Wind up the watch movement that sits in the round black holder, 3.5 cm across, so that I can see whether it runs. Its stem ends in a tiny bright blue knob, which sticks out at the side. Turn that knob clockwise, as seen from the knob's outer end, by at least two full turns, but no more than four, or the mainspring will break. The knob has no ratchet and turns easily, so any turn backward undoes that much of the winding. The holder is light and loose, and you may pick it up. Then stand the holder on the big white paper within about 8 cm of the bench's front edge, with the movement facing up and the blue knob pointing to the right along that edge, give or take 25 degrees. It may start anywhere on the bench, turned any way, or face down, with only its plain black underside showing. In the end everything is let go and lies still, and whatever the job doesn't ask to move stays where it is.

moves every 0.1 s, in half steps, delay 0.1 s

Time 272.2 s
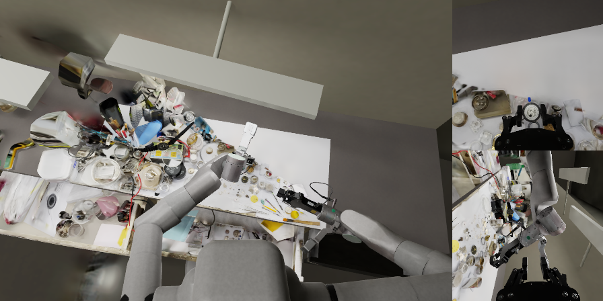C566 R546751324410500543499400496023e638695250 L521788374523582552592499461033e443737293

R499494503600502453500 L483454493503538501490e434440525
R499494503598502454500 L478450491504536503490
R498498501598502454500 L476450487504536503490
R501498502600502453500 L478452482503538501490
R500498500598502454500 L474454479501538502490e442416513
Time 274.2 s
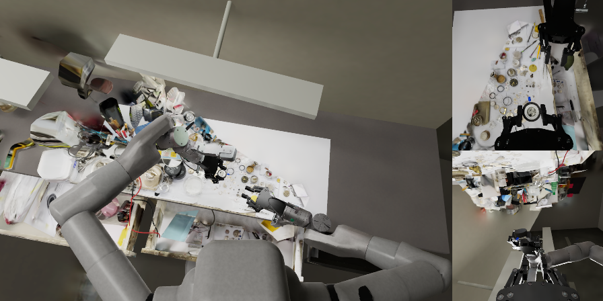C566 R516753326410500543457489410023e633713259 L498755341556582486476500403033e408689294

R452492512 L480496477501532502490
R470492510 L487498486501522502490
R477494511 L490498489500520500490e512476507
R478496513 L489500487500522500490e515470508
R478494511 L487500491501520502490
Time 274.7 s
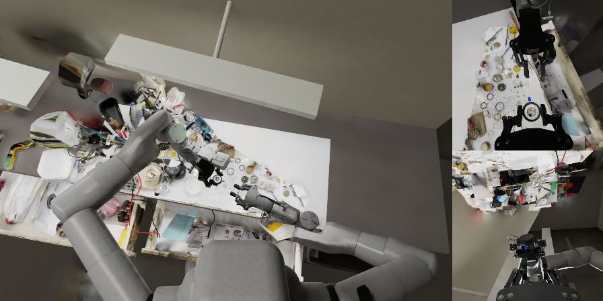C566 R507753327410499543457489410023e629719263 L494754336551581472453500412033e410686295

R483494511 L492498493501516502490
R485494510 L496500497501508502490
R486494512 Le510472502
R486494512 Le509466500
R486496512 L495500503
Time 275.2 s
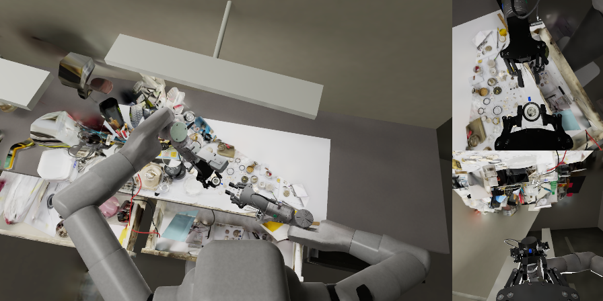C566 R503753329410499543457489410023e627721266 L493754334548582468445500416033e413683296

R491496509
R496494506
R500496504 Le506480499
R500496504 Le506480499
R500496504
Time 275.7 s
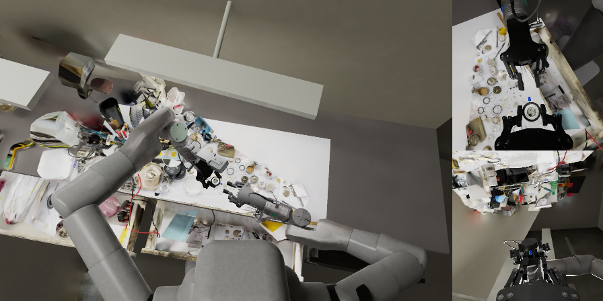C566 R501753329410499543457489410023e626722266 L493754334548582468445500417033e414680296

R500496504
R500496504
hold
hold
hold
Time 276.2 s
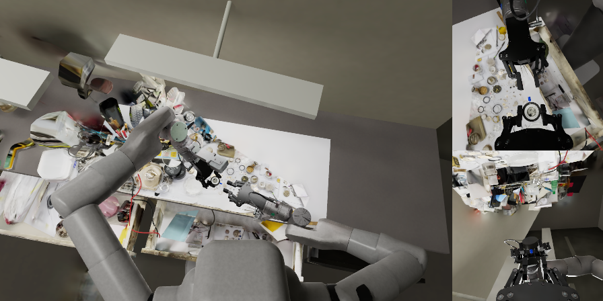C566 R501752330410499543457489410023e625723267 L493754335547582468445500417033e414679296

hold
hold
R494508505
R491514509
R492512506
R488506503
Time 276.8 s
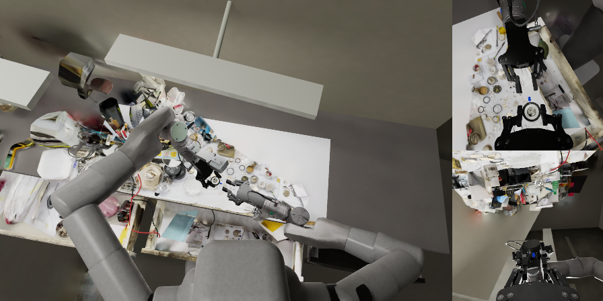C566 R501753331410499544457489411023e624724268 L493754335547582468445500417033e414679296

R486502503
R486502503
R487502504
R490502503
R492500502
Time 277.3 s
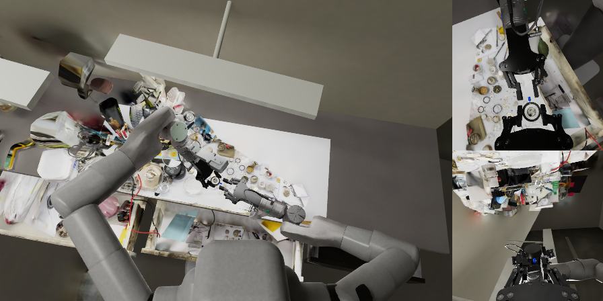C566 R497754333410499543457489410023e622726269 L493754335547582468445500417033e414679296

R490502503
R494502501500500500492
R497500499500500500492
R499502498500500500486
R499502498500500500489
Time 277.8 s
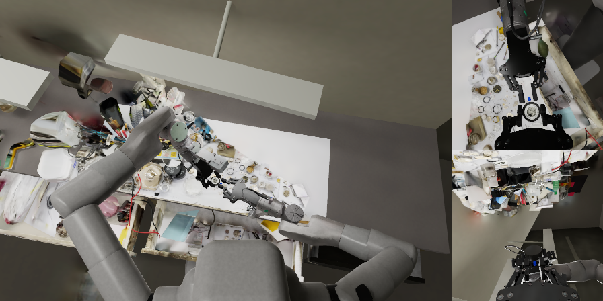C566 R496754333410499544457489410015e621727270 L493754335547582468445500417033e414679296

R499502498457500521491
R501502497413498540495
R500502496400498547500
R500502496401498548500
R500502496401498548500
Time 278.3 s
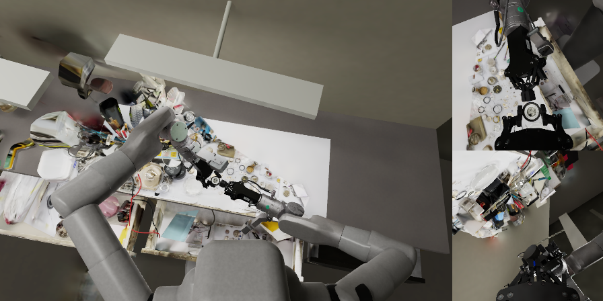C566 R496754333410499544470430436003e621728269 L493754335548582468445500417033e414679296

R501502497401498548498
R501502497401498548498
R499500498401498548498
R499500498401500548498
R499500498401500548498
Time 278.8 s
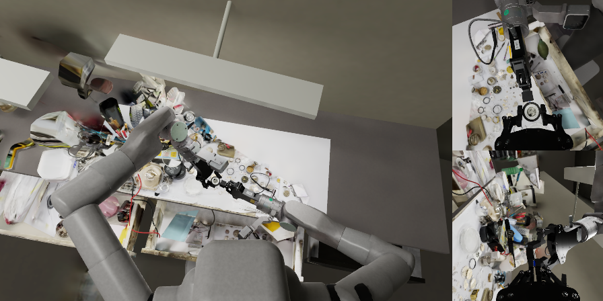C566 R496754333410499544516406531003e620731265 L493754334548582468445500417033e414679296

R500500496401498548498
R500498496401498548498
R499498498401498548498
R499498498404500549498e492518479
R499498498404500549498e490520476
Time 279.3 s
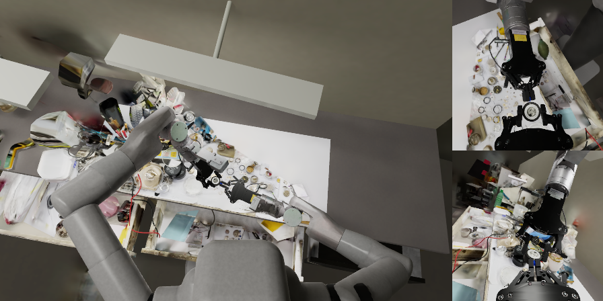C566 R496754333410499543542473587003e619733262 L493754335548582469445500417033e414679296

R501498497399500549498
R501498497401498548498
R501498497403498547498
R500498500401500548498
R500498500401500548498e484526468
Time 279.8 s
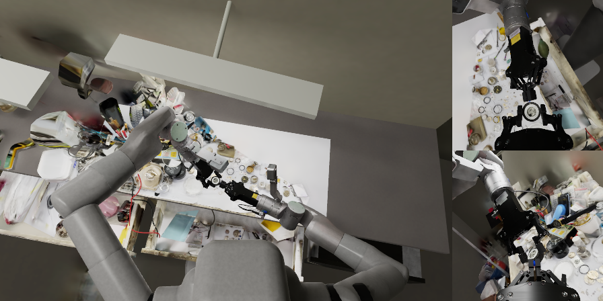C566 R496754333410499543530570565003e617737258 L493754335548582469445500417033e414679296

R502498499401500548498e481530465
R503500501401500548498
R503500501401500548498
R501500502401500548498
R501502502444500527498e480522472
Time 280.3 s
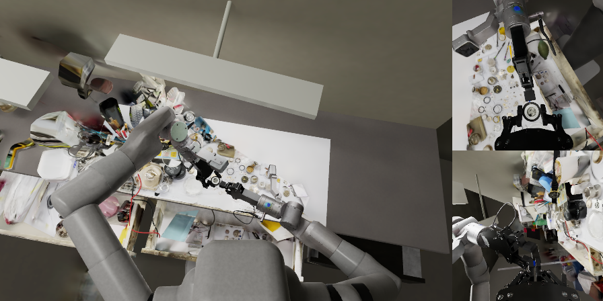C566 R496753333410499543488597479003e614742252 L493754335548582469445500417033e414679296

R503502501487502506498e485516478
hold
hold
hold
hold
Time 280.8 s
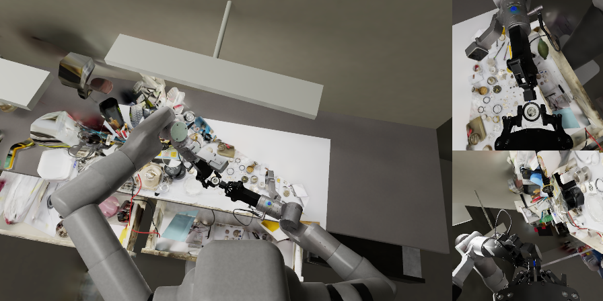C566 R496753333410498543481592465003e611745249 L493754335547582468445500417033e414679296

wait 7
R504502503500500500519
R505502502500500500519
R504502500543500479515
R500500496586500458500e495506489
R498498496597500453500e494504492
R498496496598502454500
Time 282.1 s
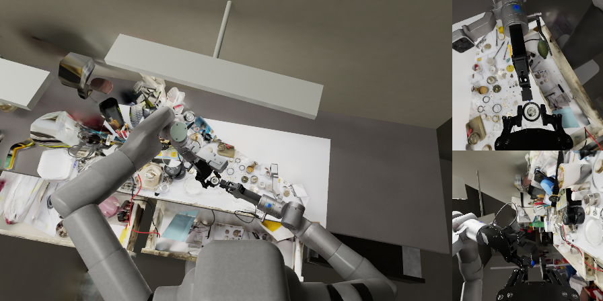C566 R497754334410499544502600506021e612744249 L493754335547582468445500417033e414679296

R496496495598500454500
R495498494597498453500
R498498496599500452500
R498500496599500452500
R498502496598500450500e505494511
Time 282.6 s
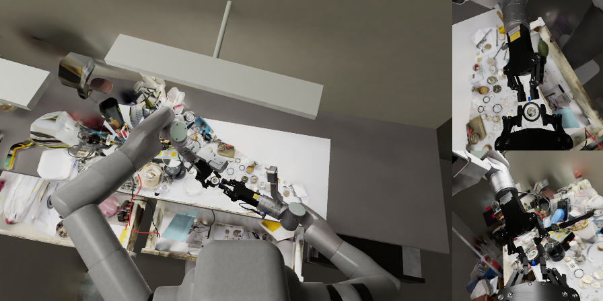C566 R497753333410498544540536584021e614742251 L493754335547582469445500417033e414679296

R500504500596502451500e504496507
R501502502597502453500
R500504500597500453500
R501502502597500453500
R499502503597502453500
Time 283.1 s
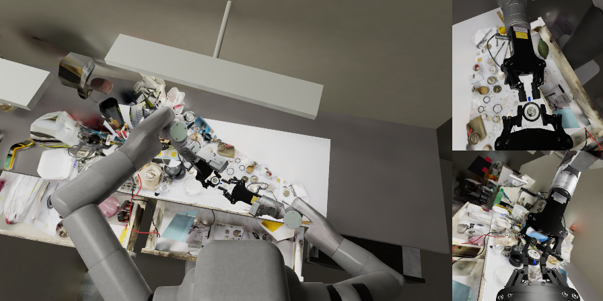C566 R497753332410499543537447576021e616740254 L493754335547582469445500417033e414679296

R499500503597502453500
R501500502599502452500
R501498502600502453500
R500496500598500454500
R498498501597500453500
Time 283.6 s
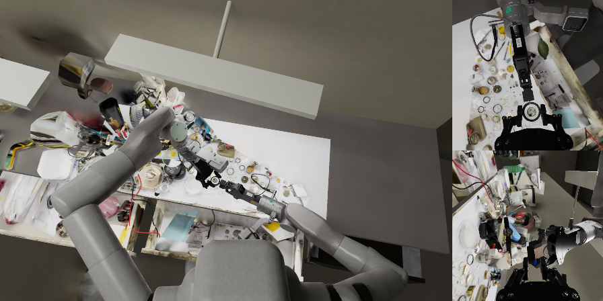C566 R497754333410499543495401488021e618737257 L493754335547582469445500417033e414679296

R498496501599502452500
R497494499600502453500
R497494499600500453500
R498496501600500453500
R498496501600500453500
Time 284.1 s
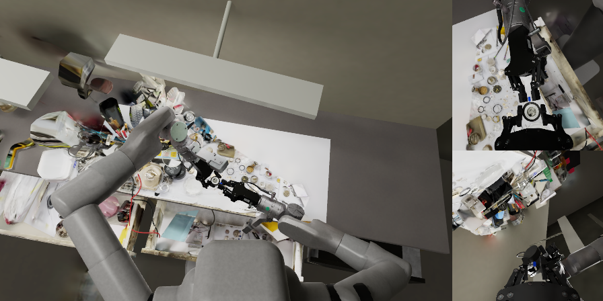C566 R496754333410499544462452421021e619734261 L493754335547582468445500417033e414679296

R498498501556500473492
R499498503513500494492
R500498500500500500488
R499498498500500500490
R499498498457498521492
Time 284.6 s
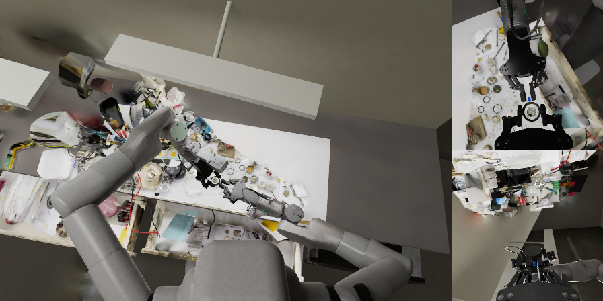C566 R496754333410499544457487411004e620733262 L493754335548582469445500417033e414679296

R499500498414498542500
R499500498401500548500
R499500498401500548500
R499500498403498547500
R499500498403498547498
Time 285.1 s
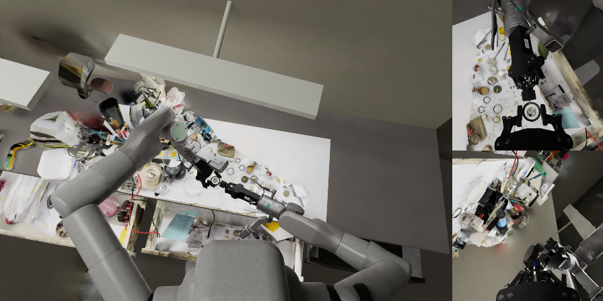C566 R496754333410499544477416452003e619735260 L493754335548582469445500417033e414679296

R500500500401500548498
R500500500401500548498
R500500500403500547498
R500500500401500548498
R500500500401500548498
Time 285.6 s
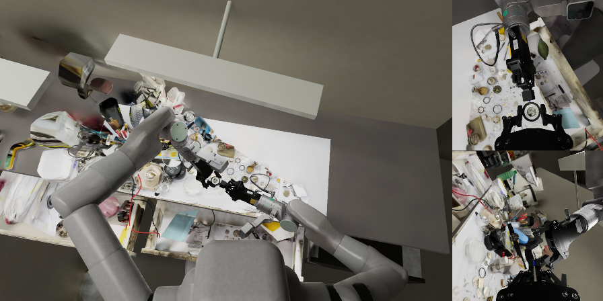C566 R496753333410499543520411541003e617738257 L493754335548582468445500417033e414679296

R500500500402500550498
R500500500401500548498
R500502500401498548498
R500500500401498548497
R498502501403500547497
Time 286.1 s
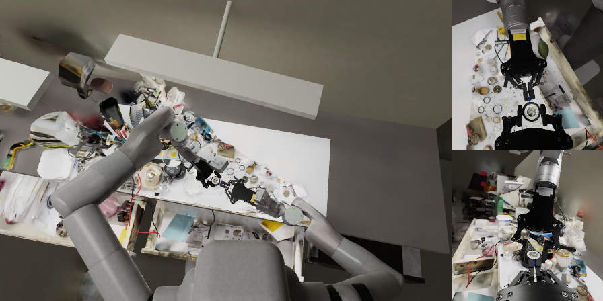C566 R496753333410499543543495590003e615741253 L493754335548582468445500417033e414679296

R499502498403500547498e479524470
R499500498401498548498e474526466
R499500498399498549498
R499500498401498548498
R499500498401500548498
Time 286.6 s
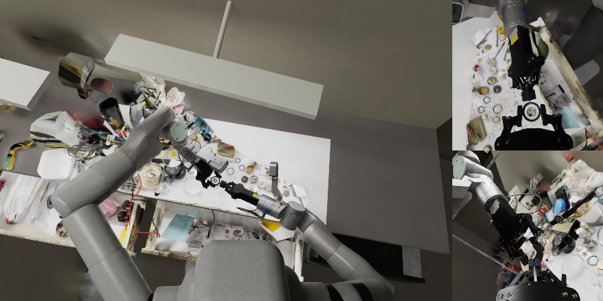C566 R496753333410498543523583551003e610746247 L493754335548582468445500417033e414679296

R499500498400500547498
R499500498401498548498
R499500498403498547498e456528464
R499500498444500527498e464520473
R500500500487502509498
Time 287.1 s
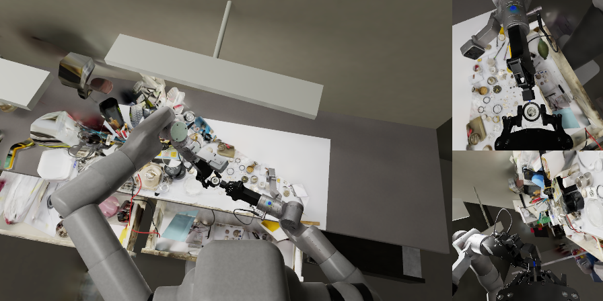C566 R496754333410499544482592465003e603751241 L493754335547582468445500417033e414679296

hold
hold
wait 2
R502500499500500500519
R504500498502500499519
R501500497543500479515
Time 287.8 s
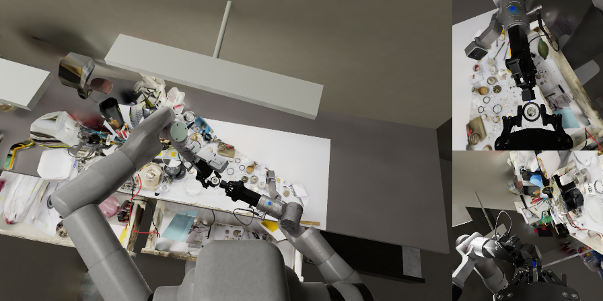C566 R497754333410499544481592465012e602752239 L493754335547582468445500417033e414679296

R501500497586500458500e496502497
R497496495599498452500e500500500
R499494498600500453500
R496496497603500452500
R496498495602500450500
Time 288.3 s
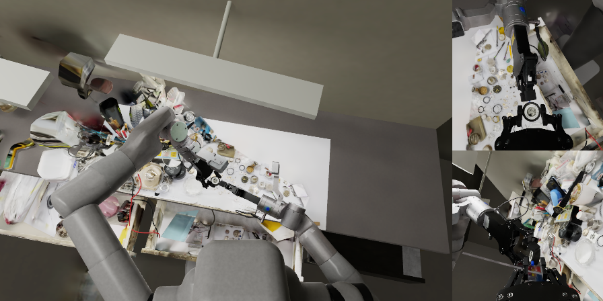C566 R497754333410499544518590540021e603751240 L493754335547582468445500417033e414679296

R498498496601500451500
R498496496599498452500
R498498496599500452500
R499500498599500452500e514490515
R499500498597500453500e511492513
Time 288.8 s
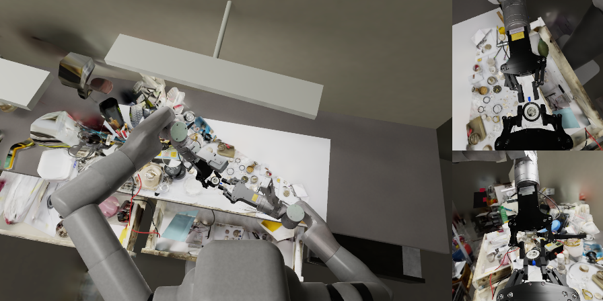C566 R497753333410498544544506590021e609747246 L493754335547582468445500417033e414679296

R501498502597502453500
R500500500599502452500
R500498500599500452500
R500498500597500453500
R500498500598500454500
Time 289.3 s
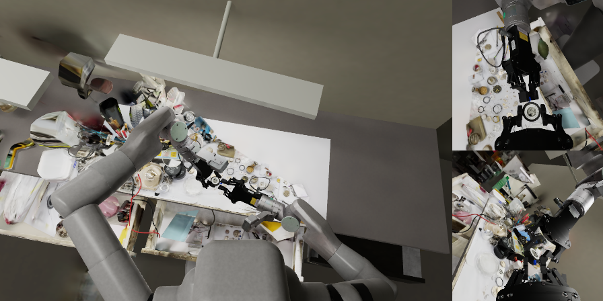C566 R497754333410499544525417550021e612744249 L493754335547582468445500417033e414679296

R499498498598500454500
R500498500599500452500
R499496498599500452500
R496494497598500454500
R496494497600500453500
